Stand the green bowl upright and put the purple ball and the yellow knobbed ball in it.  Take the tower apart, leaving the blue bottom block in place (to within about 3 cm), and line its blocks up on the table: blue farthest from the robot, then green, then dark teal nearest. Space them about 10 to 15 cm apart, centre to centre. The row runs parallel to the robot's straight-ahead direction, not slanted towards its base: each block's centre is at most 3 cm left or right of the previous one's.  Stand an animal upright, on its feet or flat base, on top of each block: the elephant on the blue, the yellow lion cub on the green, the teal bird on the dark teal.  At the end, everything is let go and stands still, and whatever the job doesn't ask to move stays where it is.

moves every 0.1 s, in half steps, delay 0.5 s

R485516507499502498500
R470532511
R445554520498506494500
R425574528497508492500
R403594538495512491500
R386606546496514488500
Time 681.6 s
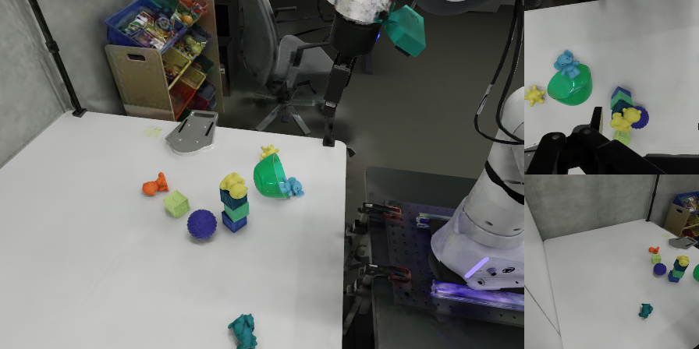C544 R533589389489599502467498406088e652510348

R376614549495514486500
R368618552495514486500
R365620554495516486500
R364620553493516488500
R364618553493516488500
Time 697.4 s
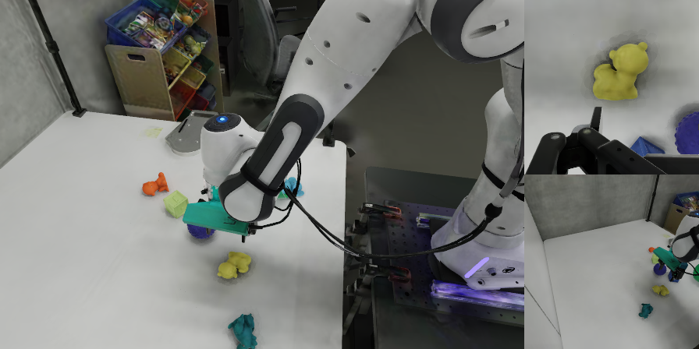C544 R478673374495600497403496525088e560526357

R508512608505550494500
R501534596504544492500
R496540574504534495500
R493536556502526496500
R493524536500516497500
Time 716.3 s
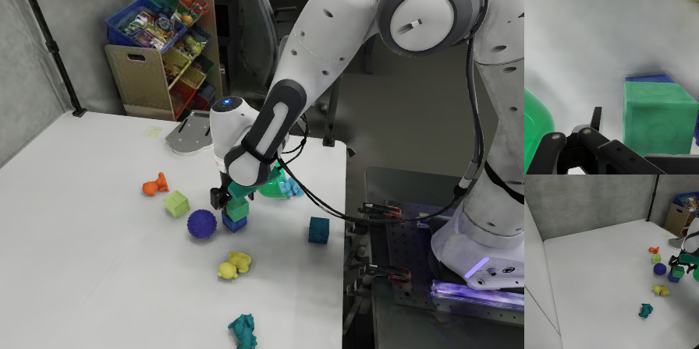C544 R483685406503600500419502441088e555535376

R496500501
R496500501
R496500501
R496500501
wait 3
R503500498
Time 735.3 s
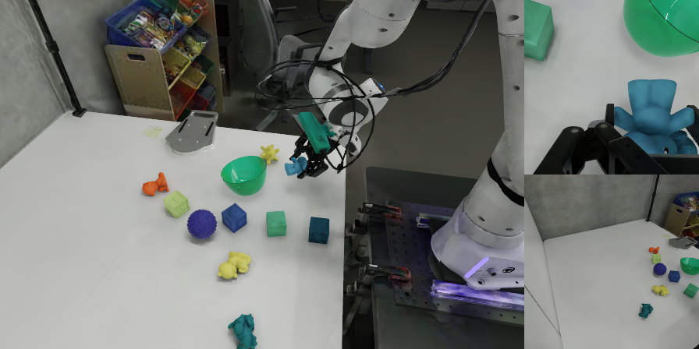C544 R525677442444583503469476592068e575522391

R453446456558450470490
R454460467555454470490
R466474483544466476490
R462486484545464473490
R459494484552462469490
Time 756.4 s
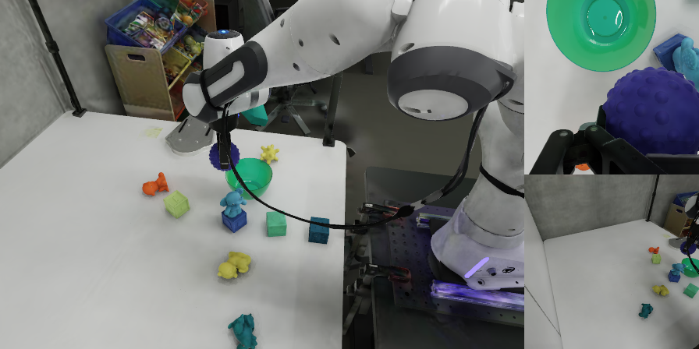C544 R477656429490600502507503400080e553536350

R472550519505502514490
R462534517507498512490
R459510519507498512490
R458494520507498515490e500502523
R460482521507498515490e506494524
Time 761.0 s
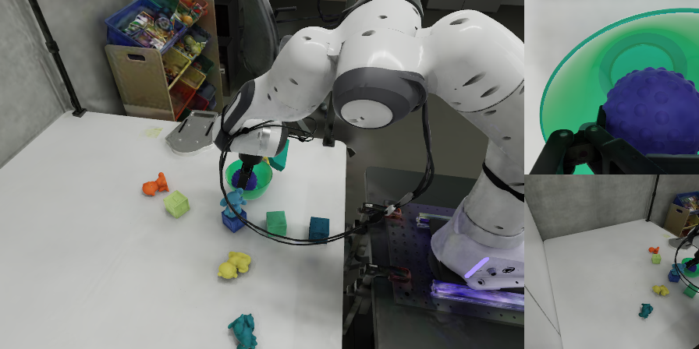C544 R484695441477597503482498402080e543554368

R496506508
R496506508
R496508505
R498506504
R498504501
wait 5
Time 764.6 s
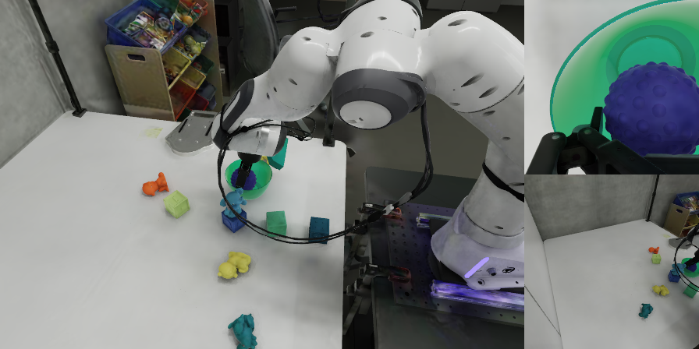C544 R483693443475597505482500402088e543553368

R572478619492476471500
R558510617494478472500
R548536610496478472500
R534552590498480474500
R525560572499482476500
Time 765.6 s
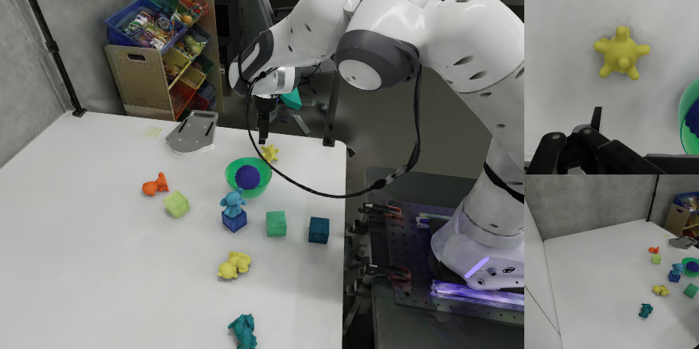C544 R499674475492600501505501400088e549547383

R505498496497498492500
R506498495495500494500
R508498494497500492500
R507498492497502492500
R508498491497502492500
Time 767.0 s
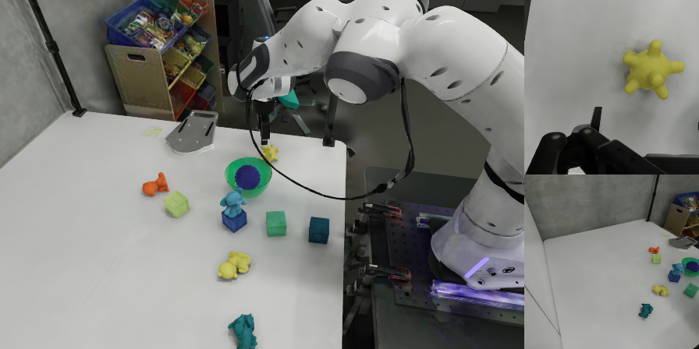C544 R501680482498600501513501401088e547556388

R505518494
R507536492498502497500
R507560492
R506576498
R502582503
R498584507
R495570509
R492556509
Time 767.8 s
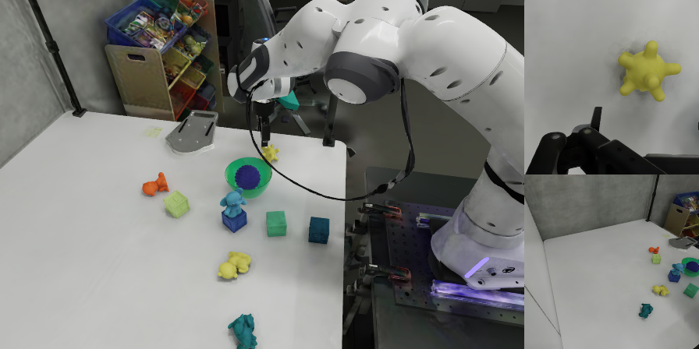C544 R501683480499600499513499401088e547558389

R492534509
R492518509e502512509
R493506508e502504506
R495502506
R496500505
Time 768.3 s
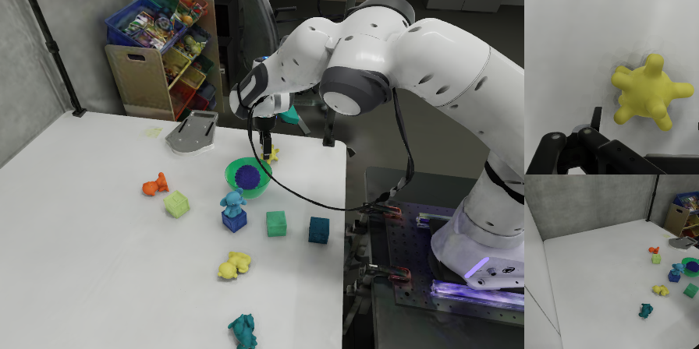C544 R502696479501600498513498401088e546564392

hold
hold
hold
hold
hold
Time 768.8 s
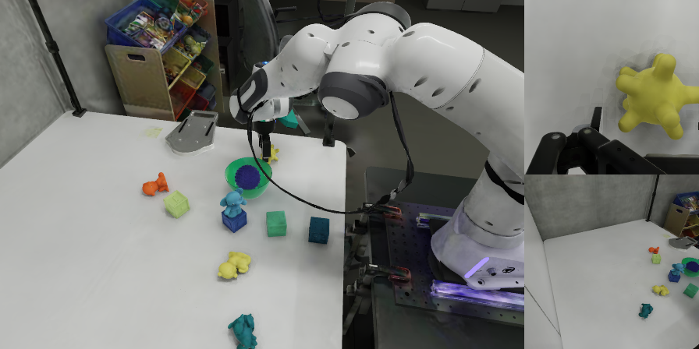C544 R501699480499600499513499401088e546567393

hold
R504502502
R506502501
R504502499500502500460
R503502500501500502460
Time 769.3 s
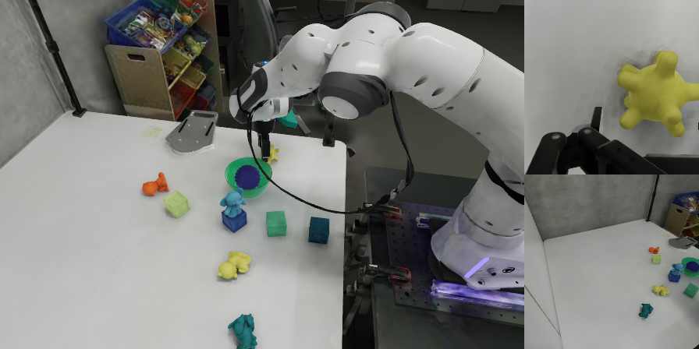C544 R501698480499600499513499401088e546567393

R502500499501500502460
R503500498500500500460
R505500496500500500460
R505500496500500500460
R505500496500500500460
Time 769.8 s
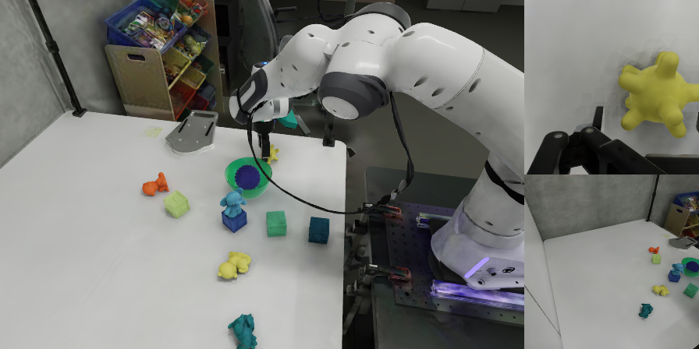C544 R501699481499600500512500401081e546567393

R505500496500500500460
R505500496500500500460
R505500496
R505500496
R505500496
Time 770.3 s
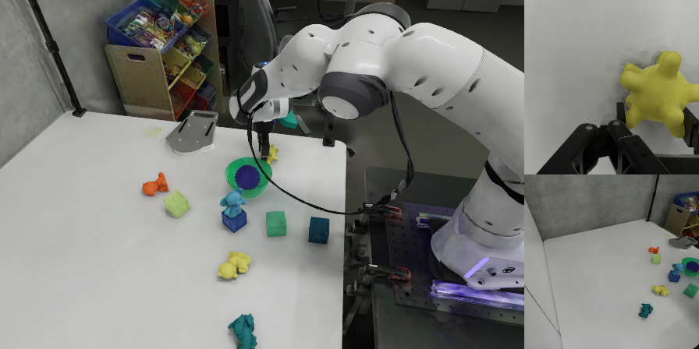C544 R501699481499600500512500401051e546567393

R505500496
R505500496
R505500496
R505500496
R505500496
R505500496
R505500496
R505500496
R502500496
R502500496
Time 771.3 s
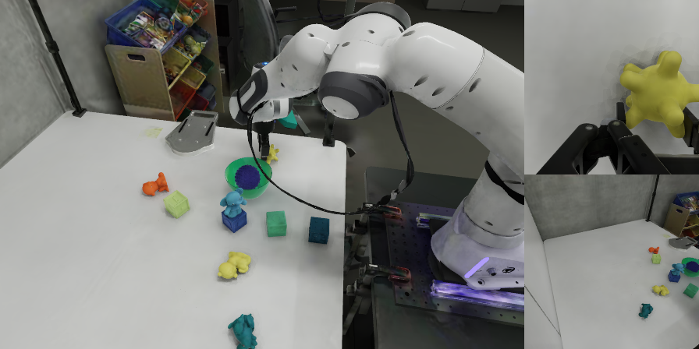C544 R501699481499600501512501401051e546567393

hold
hold
hold
hold
hold
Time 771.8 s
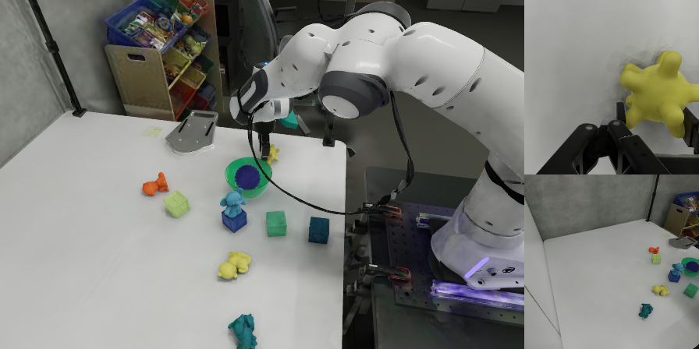C544 R501699481499600501512501401051e546567393

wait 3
R500480497
R500462497
R499426498
R494390502
R488362494496504505490
R488346484495508506490
R484352454489520519490
R480360429485530527490e558360467
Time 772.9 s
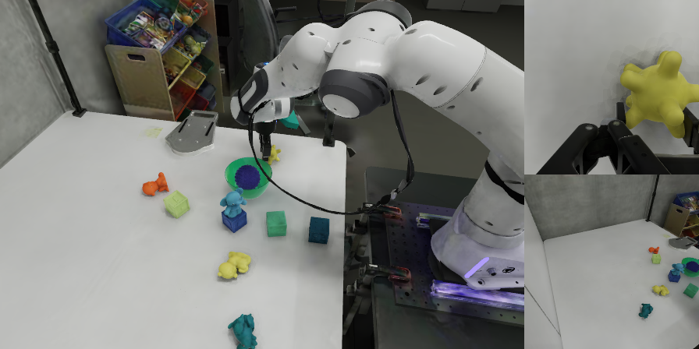C544 R503697480500600501512501401051e547563392

R474382401481542538490e568360467
R467398386479550544490
R465408383480554549490
R465414383480556549490
R467428396482552545490
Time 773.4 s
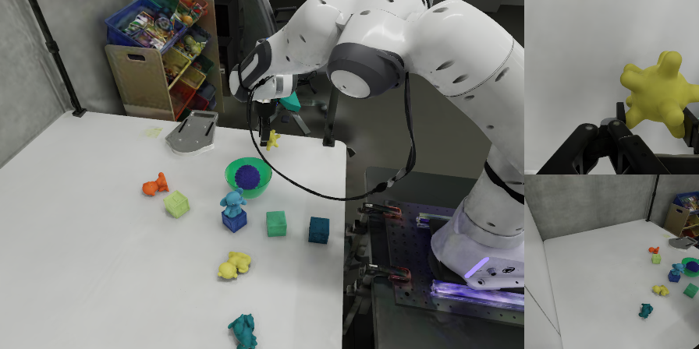C544 R500676476493600498507498400051e550549387

R470440409484548541490
R477474444491532530490
R484506477498520520490
R486516505501512512490
R483518524503508508490
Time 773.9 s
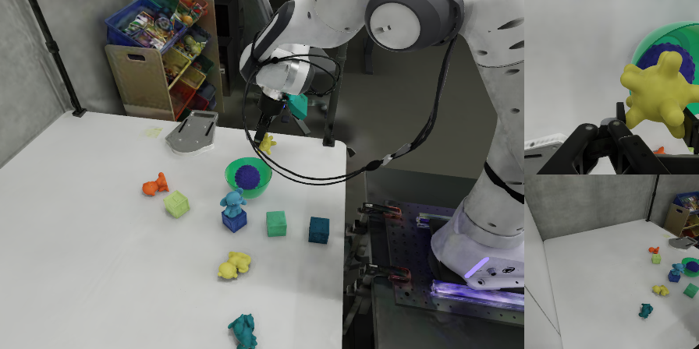C544 R494665454464593490478482404051e560531381

R480508536504504505490
R475498540504504505490
R472492542504502505490
R469488542505502506490
R468486540505502506490
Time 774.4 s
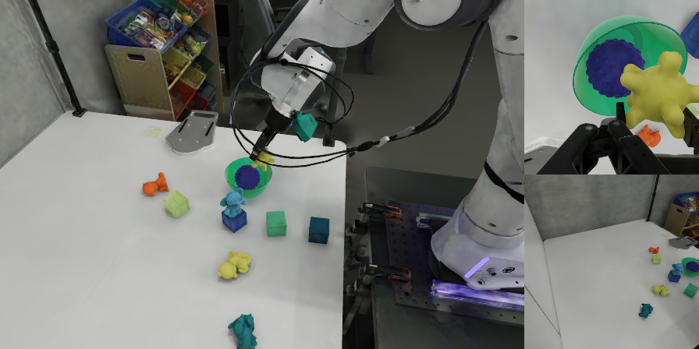C544 R494666442453588491468473409051e564525379

R468486540505502506490
R468486540505504506490
R468486540505504506490
R469486542505504506490
R469486542505502506490
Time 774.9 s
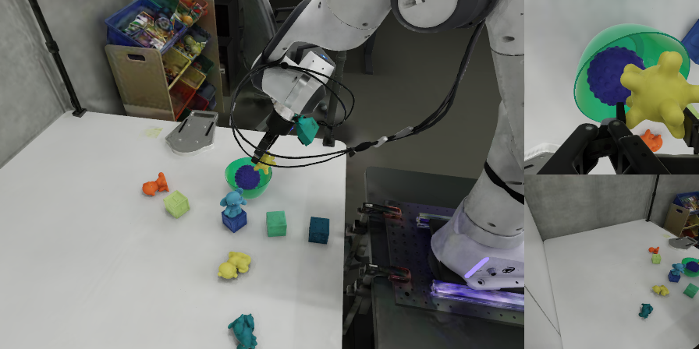C544 R496668442453588491468473409051e563526379

R471486541504502505490
R471486541504502505490
R471486541504502505490
R500500500500500500490
hold
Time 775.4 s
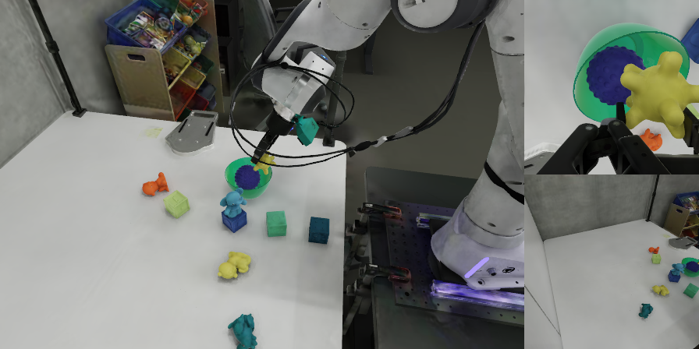C544 R495668442452588491468473409051e563526379

R497498502
R487486515
R478478527504502505490
R476478528504502505490
R478480527504502505490
R478480527504502505490
R480482526
R470480523504494505490
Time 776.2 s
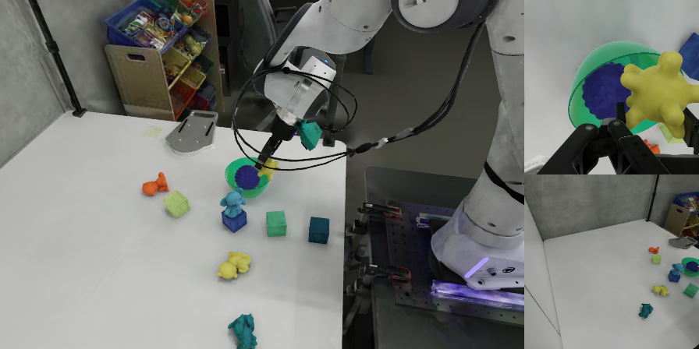C544 R498671438454588489468472409051e563526379

R463480521504488505490
R454478518504480505490
R448478515502474503490
R444480513500472503490
R445484515500470503490
R447488516500472503490
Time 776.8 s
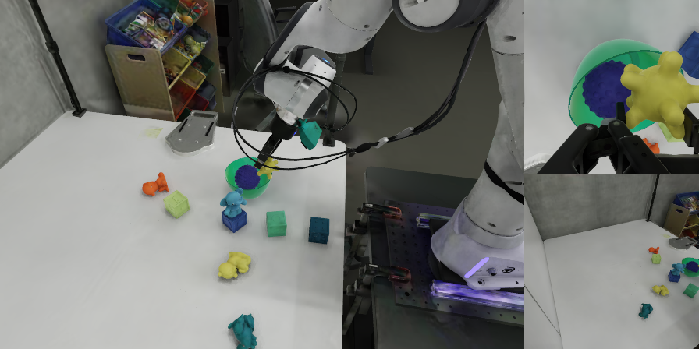C544 R498670438454588489469473409051e564526379

R449494519501472502490
R452504522501472502490
R453512524500472500490
R460526526500478500490
R466538529500484500490
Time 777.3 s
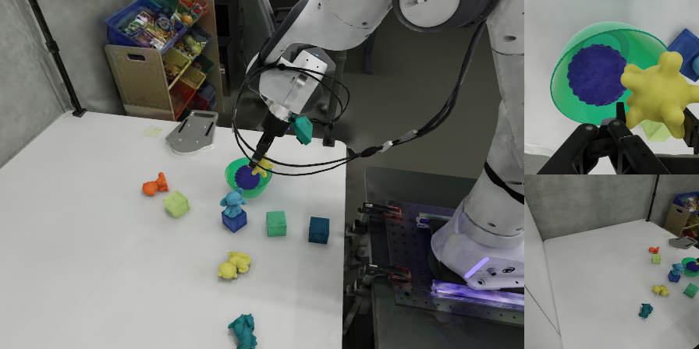C544 R492667436455588483485474405051e563527379

R472542529500490500490
R476542528500494500490
R476528528
R474514528
R472504529
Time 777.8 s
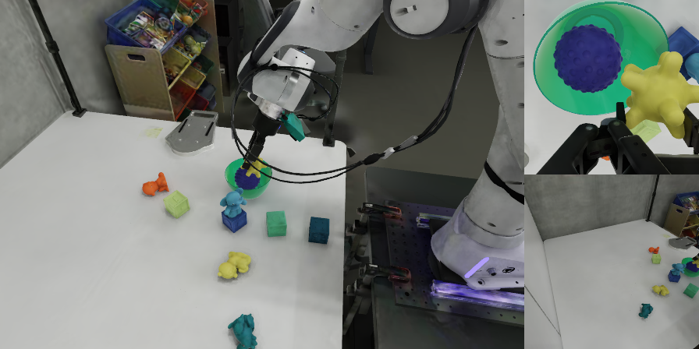C544 R487669435458588477498474403051e561529380

R471498528
R472498526
R474498525
R476498524
R479500522
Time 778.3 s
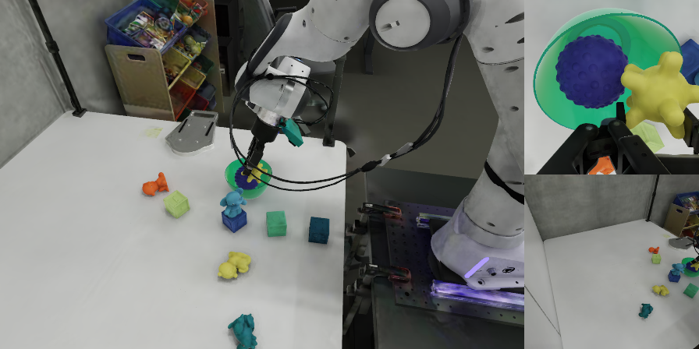C544 R487675435460589477500475403051e558533381

R484500518
R487500510
R488500507
R489498506
R489498506
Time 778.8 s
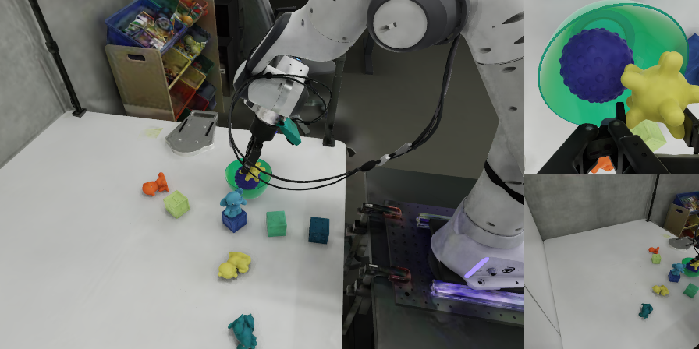C544 R486674437459588477500474403051e558534382

R491498507
R492498506
R492498506
R492498506
R494498505
R494498505
R495498504
R495500504
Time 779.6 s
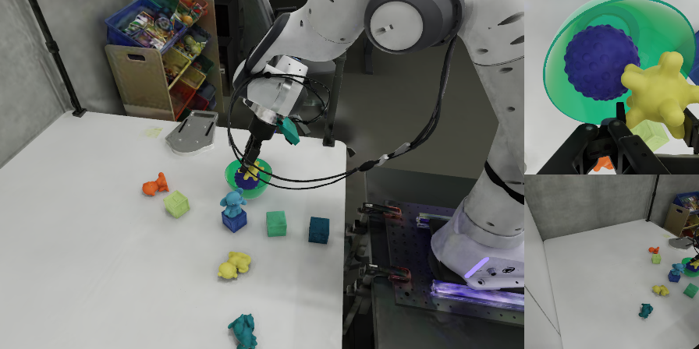C544 R485674438459588476500474403050e557535383

R495500504
R495500504
R495498504
R495498504
R495498504
R495500504
R495500504
R497500502
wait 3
R508502491498498497490
R518504478496498495490
R521512478496498495490
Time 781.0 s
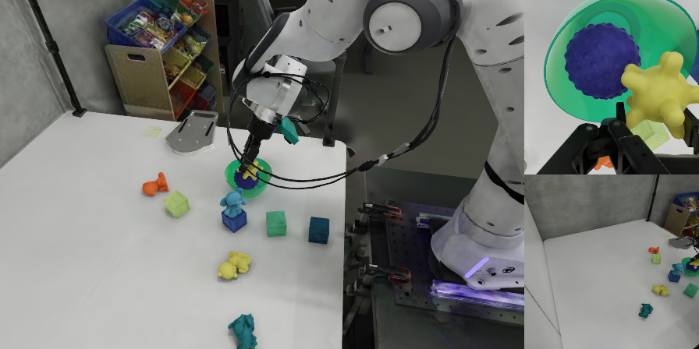C544 R484674438458588476501474403050e557535383

R522520480498498494490
R521518484498498494490
R516514488
R515510491
R515508493
R514506495
R514504495
R514504495
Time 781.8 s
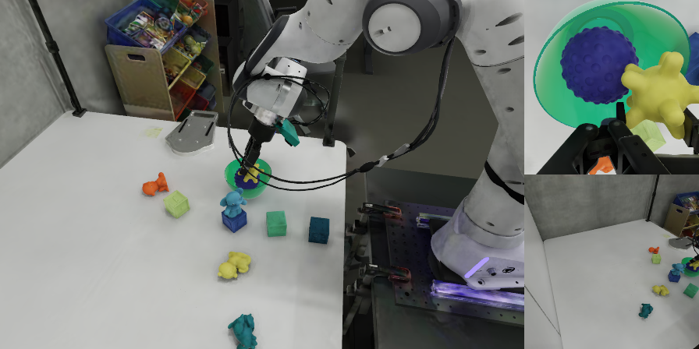C544 R485676436459588474501472404050e557535383

R512504496
R512504496500500497530
R512504496500500497530
R512504496500500497530
R509502495500500497523
R509500495500500497515
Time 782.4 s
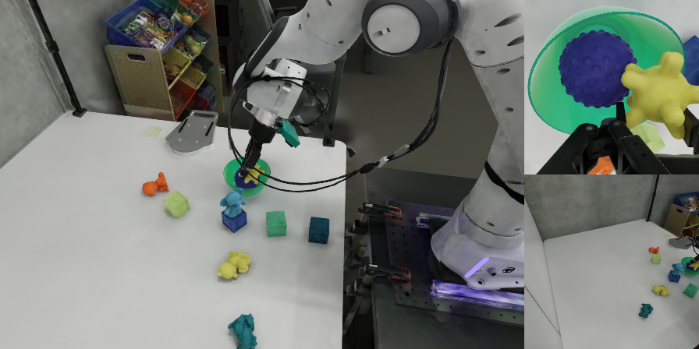C544 R485676436460588474501472404050e557536383

R508498497500500497506
R508498497
R508498497
R506498498
R506498498
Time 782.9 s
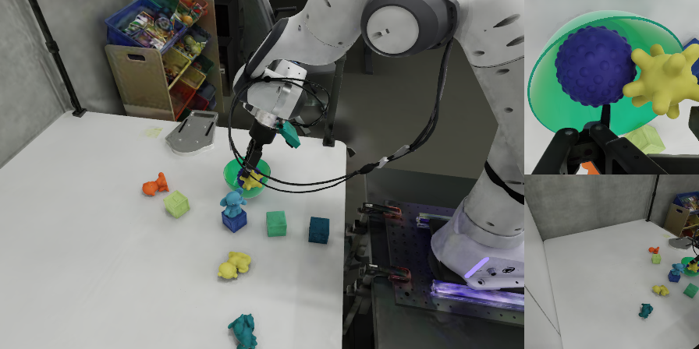C544 R486677435461588474501472404078e556536383

R505496496
R505496496
R505496496
R505496496
R503496498
R503496498
R502496499
R502494499
R502494499
R502494499
R502494499
R502494499
R502494499
R502494499
R502494499
R502494499
R502496499
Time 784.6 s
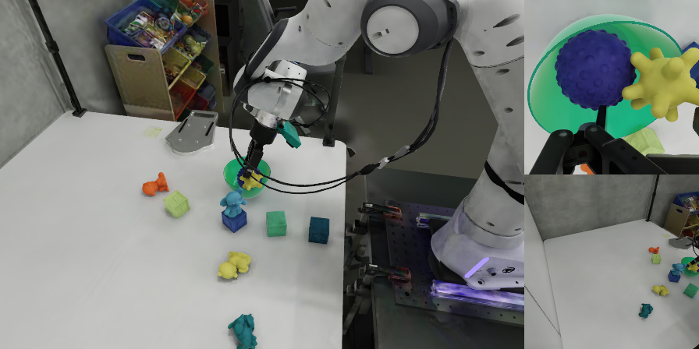C544 R487678435461588474502472404080e556536383

hold
hold
hold
hold
hold
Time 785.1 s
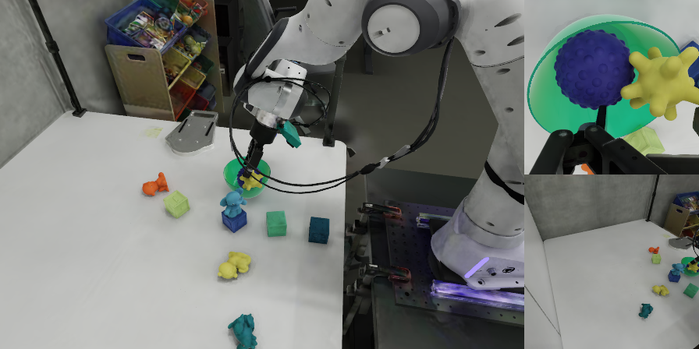C544 R487677435461588474501472404080e557536383

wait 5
R506484505
R514466512
R528432519
R539404521
R546382510498496501508
R548368493500490500508
R532392447510474490506
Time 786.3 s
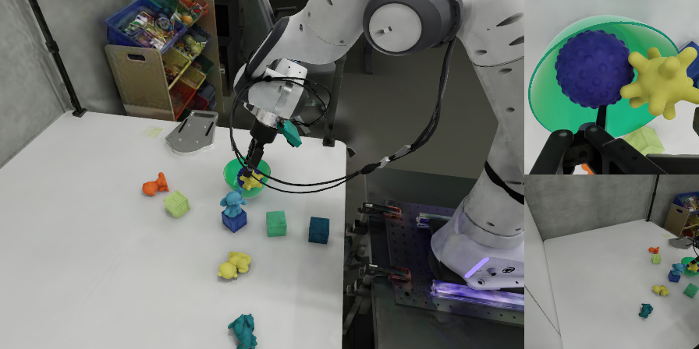C544 R488676436462589475501473404080e558533382

R512420405516460482500
R492454369524450476500
R481478358532446473500
R479492362536444472500
R482496369538444471500
